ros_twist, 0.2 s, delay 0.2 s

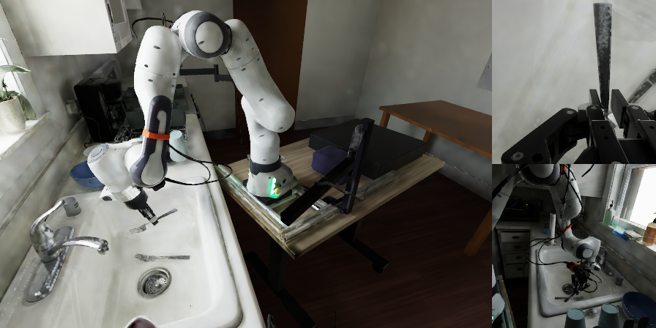R 436 -95 -53, -29 -8 -95, -18 98 -3, 19. Camera 541 676 605, -48 -71 -51, -83 56 0

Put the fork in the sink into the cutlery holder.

twist: {linear: {x: -0.001, y: -0.003, z: -0.007}, angular: {x: 0.00, y: 0.00, z: 0.00}}
gripper: {position: 0.000}
